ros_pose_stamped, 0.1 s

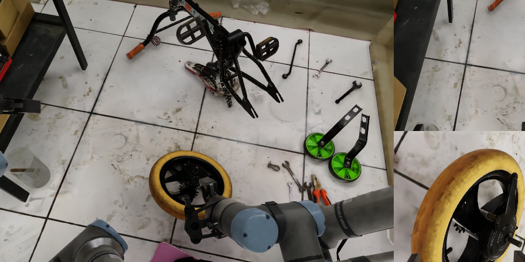R 215 -54 185, 41 26 -88, 86 22 47, 88. L 373 376 426, 49 -2 -87, -3 -100 1, 88. Camera -20 0 1056, 47 -4 -88, -2 -100 3
right_pose: {position: {x: 0.2150, y: -0.0536, z: 0.1850}, orientation: {x: 0.579, y: 0.776, z: 0.233, w: 0.091}}
right_gripper: {position: 0.0876}
left_pose: {position: {x: 0.3729, y: 0.3758, z: 0.4264}, orientation: {x: 0.967, y: -0.014, z: 0.253, w: 0.008}}
left_gripper: {position: 0.0876}

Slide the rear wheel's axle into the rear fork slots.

right_pose: {position: {x: 0.2033, y: -0.0536, z: 0.1862}, orientation: {x: 0.617, y: 0.748, z: 0.224, w: 0.097}}
